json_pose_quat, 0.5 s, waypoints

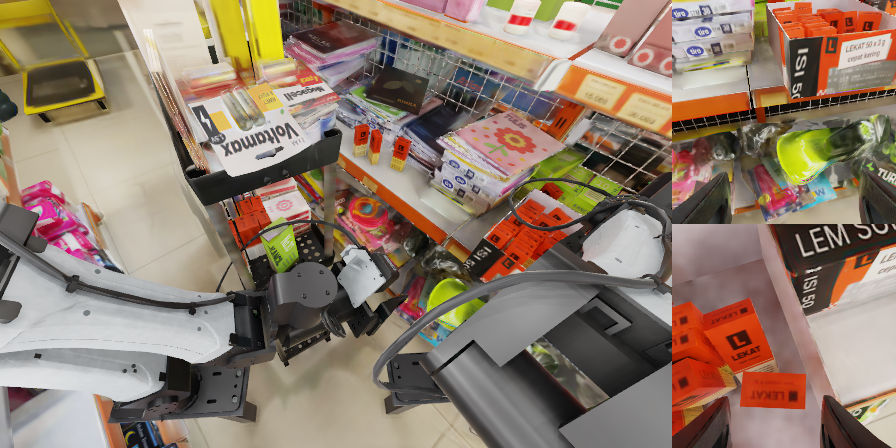R 131 -484 140, 23 -61 -76, -95 -31 -4, 44. L 122 -119 130, 43 -87 -26, -90 -44 -1, 65. Camera -83 -7 546, 62 -6 -78, -5 -100 3
{"right": {"position": [0.131, -0.484, 0.140], "rotation": [0.188, 0.756, -0.556, 0.290], "gripper": 0.044}, "left": {"position": [0.122, -0.119, 0.130], "rotation": [0.319, 0.671, -0.423, 0.520], "gripper": 0.065}}

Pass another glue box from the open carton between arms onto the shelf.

{"right": {"position": [0.139, -0.490, 0.142], "rotation": [0.200, 0.747, -0.559, 0.300], "gripper": 0.045}, "left": {"position": [0.122, -0.119, 0.131], "rotation": [0.319, 0.670, -0.422, 0.520], "gripper": 0.066}}
